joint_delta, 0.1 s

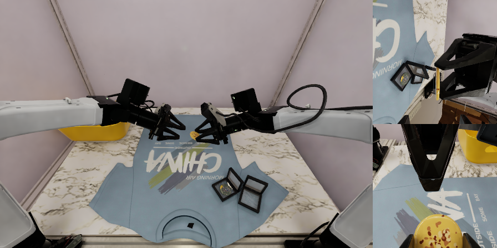R joints 33 99 68 -7 -52 -30, 301 -51 192, -1 93 -37, 100 1 -2, 42. L joints -38 100 77 -15 46 -63, 296 20 209, 0 -90 -45, 3 -44 90, 44. Camera -85 -1 561, 77 -1 -64, 0 -100 1

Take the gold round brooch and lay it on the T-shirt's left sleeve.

R500497495502499499496 L492510507512489494499
